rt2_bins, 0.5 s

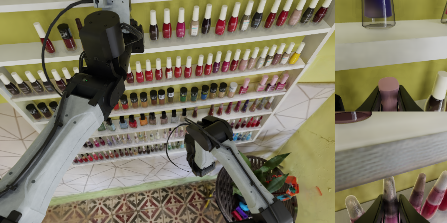R 472 -180 -214, 91 -34 -25, -35 -94 0, 16. L 468 69 377, 99 -17 -2, -17 -99 0, 17. Camera -28 40 677, 57 -9 -82, -15 -99 0

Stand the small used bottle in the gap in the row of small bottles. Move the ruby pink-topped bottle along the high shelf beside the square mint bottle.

0 128 128 122 128 128 128 227 129 128 122 128 127 129 226
